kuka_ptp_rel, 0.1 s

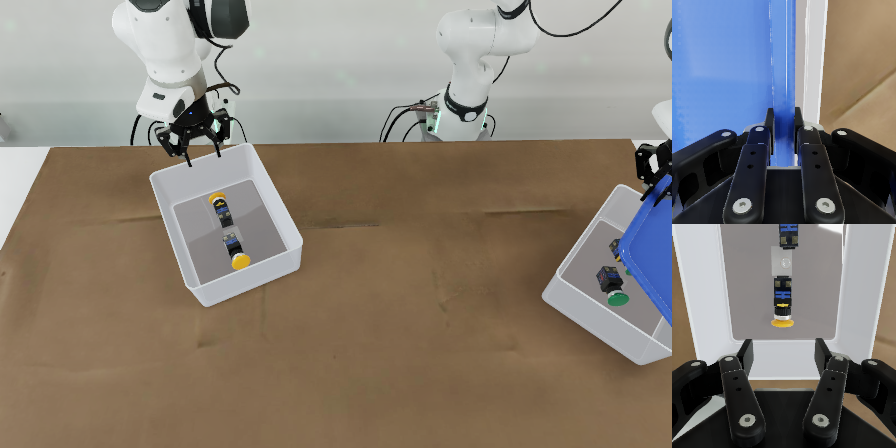R joints -24 -34 38 -140 22 111 -22, 386 -265 188, 0 0 -100, 41 -91 0, 58. L joints -5 0 17 -104 1 107 59, 555 572 250, 2 4 -100, -70 -71 -5, 17. Camera 1035 -26 874, -57 3 -82, 3 100 2

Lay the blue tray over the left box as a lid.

L: PTP_REL {A1 0.05, A2 -1.95, A3 -0.96, A4 -4.54, A5 3.02, A6 4.47, A7 -2.86}
L: GRIP(0.0)
